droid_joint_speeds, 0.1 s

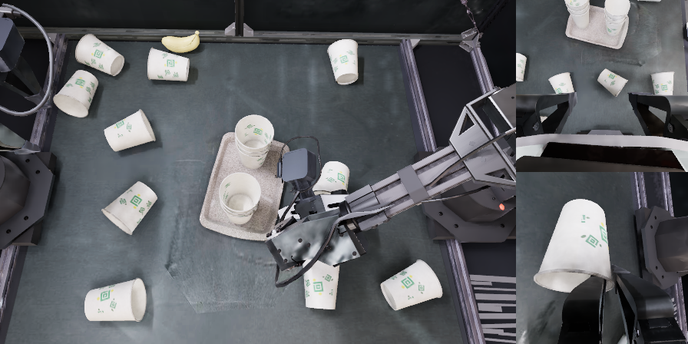R joints 20 27 8 -19 105 105, -30 -189 97, 56 -58 -59, -6 -74 67, 4. L joints 6 -50 35 -1 76 7, 14 272 279, 0 -48 -88, -100 -2 1, 63. Camera -244 0 711, 40 -5 -92, -2 -100 5

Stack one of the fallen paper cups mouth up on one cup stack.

[-0.26, -0.23, -0.30, 0.18, -0.04, -0.57, 1.00, 0.00, 0.00, 0.00, 0.00, 0.00, 0.00, 0.00]
